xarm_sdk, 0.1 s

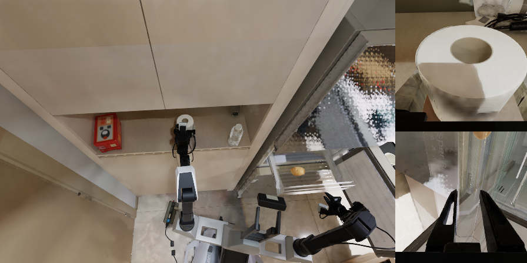R 279 -449 126, 78 20 -60, 57 17 80, 26. L 465 434 364, 98 15 -14, 16 -99 1, 87. Camera -123 249 1311, 50 10 -86, 19 -98 0
right.set_servo_cartesian([279.1, -448.6, 125.6, 126.7, 1.1, 105.3])
right.set_gripper_position(218)
left.set_servo_cartesian([465.0, 433.7, 364.4, 176.8, -81.7, 12.3])
left.set_gripper_position(732)

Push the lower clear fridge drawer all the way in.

right.set_servo_cartesian([280.5, -455.1, 88.2, 126.6, 0.3, 105.0])
right.set_gripper_position(211)
left.set_servo_cartesian([458.9, 407.5, 364.1, 179.9, -81.6, 4.7])
left.set_gripper_position(385)
